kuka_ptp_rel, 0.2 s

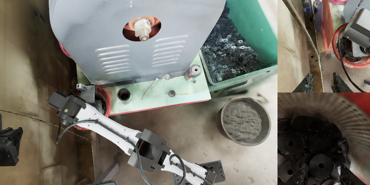R joints 52 146 137 -76 14 55, 340 160 52, 23 -9 -97, -7 -99 8, 39. L joints 39 73 89 -77 28 39, 258 329 306, 62 -10 -77, -15 -99 1, 26. Camera 185 -2 801, 25 -4 -97, -17 -99 0

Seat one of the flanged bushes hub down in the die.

R: PTP_REL {A1 -0.06, A2 -0.11, A3 -0.86, A4 0.71, A5 -0.01, A6 -0.06}
R: GRIP(39.1)
L: GRIP(25.3)
